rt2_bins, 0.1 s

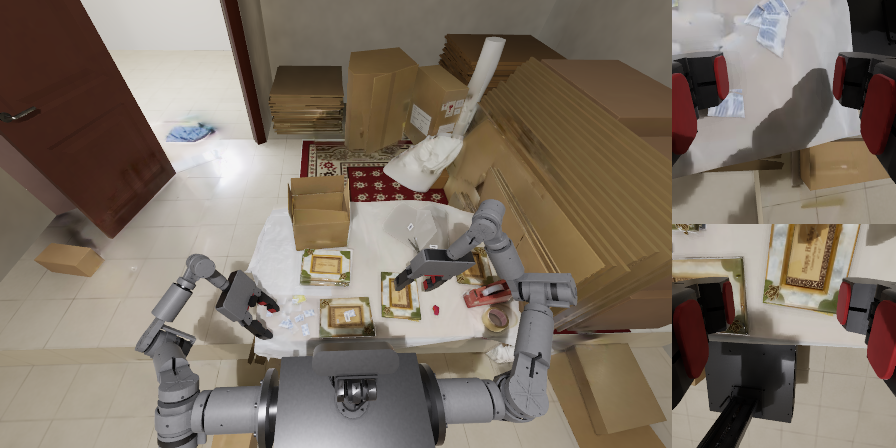R 416 -297 259, 13 16 -98, 2 -99 -15, 106. L 368 304 30, -19 -47 -86, -98 16 12, 106. Camera -81 49 1256, 64 -4 -77, -4 -100 2

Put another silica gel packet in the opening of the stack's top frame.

0 128 128 128 128 128 128 0 128 129 128 129 129 129 0
